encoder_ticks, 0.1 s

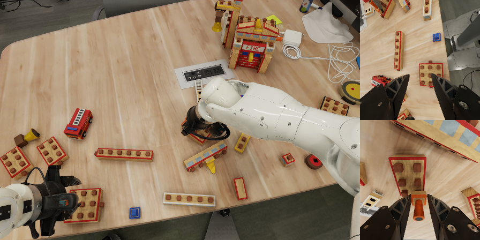R joints -9 -47 -14 -76 -96 -46 -5, 546 -168 62, 30 24 -92, -59 81 2, 31. L joints 45 -17 -36 -124 4 31 -65, 366 186 143, 26 -25 -93, -92 22 -31, 48. Camera 171 -46 744, 50 -12 -86, -24 -97 0
1945,1509,1892,1187,960,1528,1992,31,2564,1850,1643,633,2095,2402,1309,48

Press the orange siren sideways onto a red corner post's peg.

1962,1504,1862,1189,974,1539,1994,0,2564,1850,1643,633,2095,2402,1309,49
